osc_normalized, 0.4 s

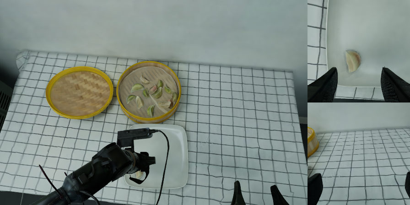R 180 -288 155, 96 1 -26, 0 -100 -6, 99. L 223 67 118, 9 -10 -99, 15 -98 11, 49. Camera 169 0 773, 38 4 -93, 9 -100 -1

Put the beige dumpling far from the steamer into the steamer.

[0.000, 0.000, 0.000, 0.000, 0.000, 0.000, -1.00, -0.079, 0.012, 0.001, -0.005, 0.007, 0.009, 0.00]
